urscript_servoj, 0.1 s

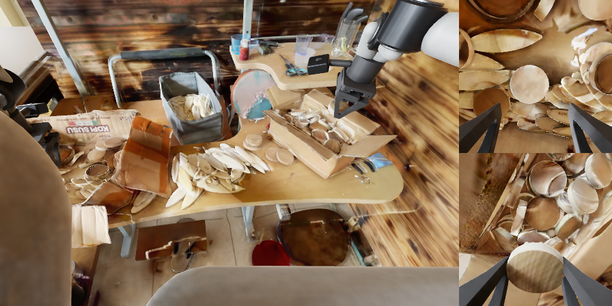R joints -59 56 -46 -116 -6 64 -80, 526 -208 171, 13 7 -99, 94 -33 10, 46. L joints -62 70 -58 -71 92 75 4, 407 484 90, 0 1 -100, 20 -98 -1, 63. Torso joints 480. Base. Camera 65 61 483, 70 -1 -71, 0 -100 1
servoj([-1.0267, 0.9852, -0.8051, -2.0267, -0.1113, 1.1115, -1.3911]) # right
rq_move(123) # right
servoj([-1.0740, 1.2283, -1.0059, -1.2414, 1.6144, 1.3170, 0.0693]) # left
rq_move(77) # left
set_torso([0.480])
set_base([0.000, 0.000, 0.0000])

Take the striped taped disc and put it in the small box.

servoj([-1.0412, 0.9852, -0.8231, -2.0080, -0.0928, 1.0958, -1.3858]) # right
rq_move(250) # right
servoj([-1.0957, 1.2097, -1.0687, -1.2108, 1.6206, 1.2862, 0.0668]) # left
rq_move(74) # left
set_base([0.000, 0.000, -0.0002])
